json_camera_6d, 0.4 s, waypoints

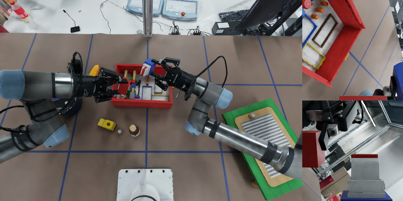R 3 -134 569, -91 -42 6, 32 -75 -57, 50. L -109 -52 542, 80 -4 60, 40 -71 -58, 50. Camera 788, 1 -36 -93
{"right": {"position": [0.003, -0.134, 0.569], "rotation": [-0.285, 0.502, -0.816, 0.316, -0.755, -0.575], "gripper": 0.050}, "left": {"position": [-0.109, -0.052, 0.542], "rotation": [-0.448, -0.701, 0.555, 0.400, -0.712, -0.576], "gripper": 0.050}}

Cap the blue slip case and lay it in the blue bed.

{"right": {"position": [0.004, -0.134, 0.569], "rotation": [-0.285, 0.502, -0.817, 0.315, -0.755, -0.575], "gripper": 0.010}, "left": {"position": [-0.089, -0.078, 0.448], "rotation": [-0.277, -0.649, 0.709, 0.313, -0.759, -0.572], "gripper": 0.010}}
